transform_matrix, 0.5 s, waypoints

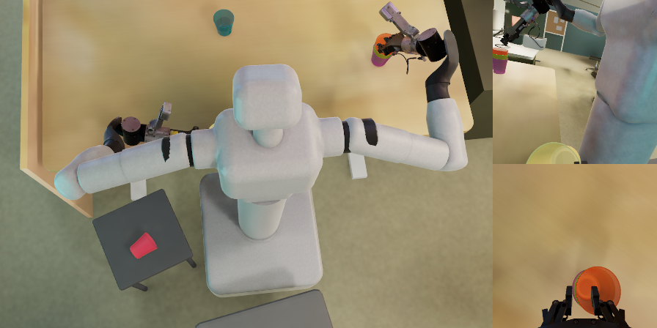R 410 -440 170, 52 27 -81, 59 -80 11, 24. L 139 154 111, -17 -97 -17, -96 12 25, 3. Camera -450 96 1760, 29 -3 -96, -9 -100 0
right matrix: 0.618 0.586 0.524 0.410 0.534 -0.802 0.267 -0.440 0.577 0.115 -0.809 0.170; gripper: 0.024
left matrix: 0.224 -0.960 -0.170 0.139 -0.210 0.123 -0.970 0.154 0.952 0.253 -0.174 0.111; gripper: 0.003

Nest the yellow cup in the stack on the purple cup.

right matrix: 0.616 0.585 0.527 0.406 0.536 -0.802 0.264 -0.444 0.577 0.120 -0.808 0.186; gripper: 0.026
left matrix: 0.018 -1.000 -0.025 0.297 -0.658 0.007 -0.753 0.107 0.752 0.030 -0.658 0.130; gripper: 0.000
